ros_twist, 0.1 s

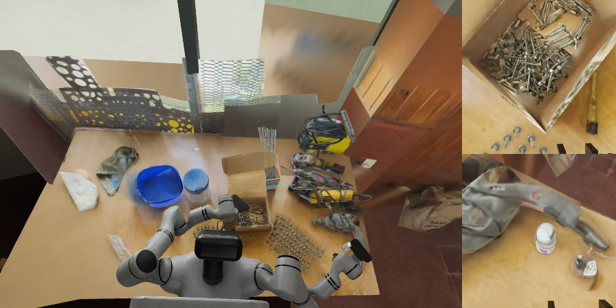R 130 -573 76, 23 -28 -93, -81 -58 -2, 57. L 228 -55 102, -6 -8 -99, -67 -73 10, 29. Camera -140 -41 1419, 53 0 -85, 5 -100 2

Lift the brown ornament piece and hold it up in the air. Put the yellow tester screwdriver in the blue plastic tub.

right_twist: {linear: {x: -0.042, y: -0.030, z: -0.031}, angular: {x: 0.03, y: 0.06, z: -0.18}}
right_gripper: {position: 0.057}
left_twist: {linear: {x: -0.028, y: -0.105, z: -0.040}, angular: {x: 0.03, y: -0.02, z: -0.16}}
left_gripper: {position: 0.028}
